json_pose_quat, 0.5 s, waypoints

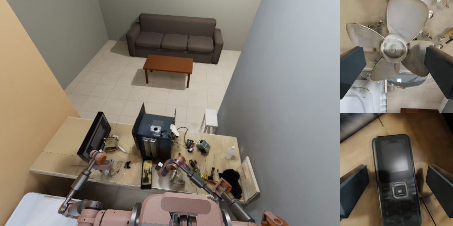R 435 132 27, 28 35 -89, 86 -51 7, 65. L 366 566 59, -1 0 -100, 3 -100 0, 65. Camera -68 56 1307, 66 3 -75, 7 -100 2
{"right": {"position": [0.435, 0.132, 0.027], "rotation": [0.083, -0.842, -0.488, -0.215], "gripper": 0.065}, "left": {"position": [0.366, 0.566, 0.059], "rotation": [0.001, 1.000, 0.016, -0.007], "gripper": 0.065}}

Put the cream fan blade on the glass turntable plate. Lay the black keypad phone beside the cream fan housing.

{"right": {"position": [0.420, 0.116, 0.100], "rotation": [0.083, -0.841, -0.488, -0.219], "gripper": 0.064}, "left": {"position": [0.407, 0.535, 0.135], "rotation": [-0.001, 1.000, 0.016, -0.002]}}
